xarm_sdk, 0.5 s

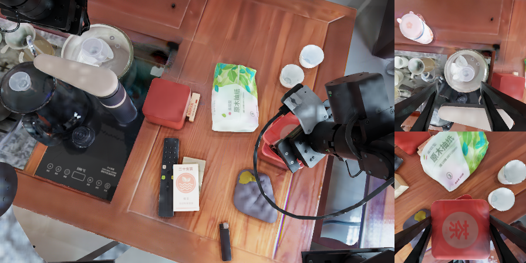R 287 -179 93, 32 27 -91, 61 -79 -2, 95. L 495 257 198, 34 -3 -94, -24 -97 -6, 75. Camera 163 30 626, 25 -3 -97, -4 -100 2
right.set_servo_cartesian([287.3, -178.9, 93.2, -178.9, -24.4, 37.3])
right.set_gripper_position(824)
left.set_servo_cartesian([494.8, 257.4, 197.9, -176.4, -19.6, -15.1])
left.set_gripper_position(651)

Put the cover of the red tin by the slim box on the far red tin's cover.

right.set_servo_cartesian([286.4, -178.6, 85.7, -179.3, -25.0, 37.5])
right.set_gripper_position(850)
left.set_gripper_position(659)
